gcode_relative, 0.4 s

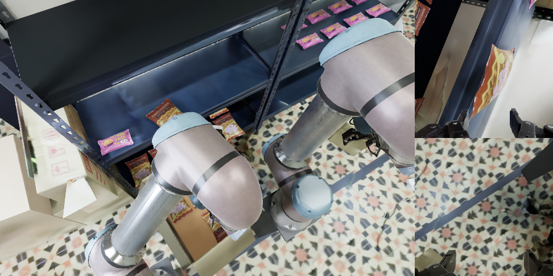R 76 -660 595, 1 -1 -100, 55 83 0, 87. L 461 -112 614, 95 0 -32, 30 38 88, 57. Camera 9 74 1481, 39 -22 -89, -49 -87 0

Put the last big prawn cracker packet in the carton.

T1 G91 G1 X0.0 Y0.0 Z0.0 A0.0 B0.0 C0.0 S87.1
T2 G91 G1 X31.5 Y17.0 Z-16.4 A5.6 B-0.1 C-3.4 S62.3
